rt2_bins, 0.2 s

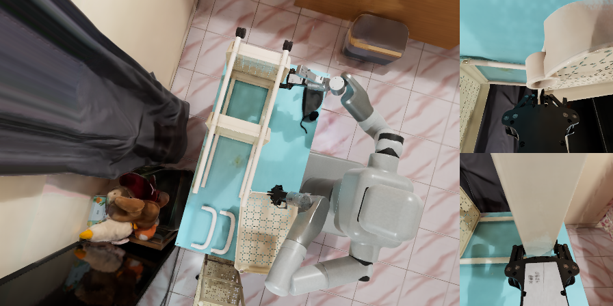R 434 -446 164, 93 -1 -37, -1 -100 0, 48. L 337 62 128, 54 6 -84, -17 98 -4, 3. Camera 532 -1 1648, 2 -4 -100, -96 -26 -1

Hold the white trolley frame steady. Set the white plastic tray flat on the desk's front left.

0 128 128 128 128 128 128 240 115 129 93 149 131 133 255
